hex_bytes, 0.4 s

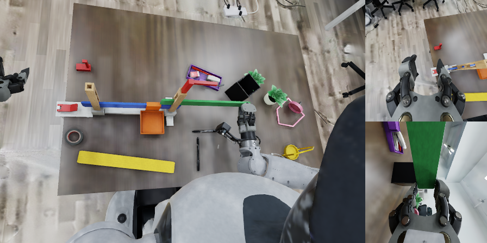R 464 745 283, -6 1 100, -2 -100 1, 44. L -300 605 275, 10 56 82, 99 0 -12, 47. Camera 875, 25 94 25, 97 -26 0

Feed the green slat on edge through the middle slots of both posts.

ADA80C806801800800FFF8008008008008008009C5
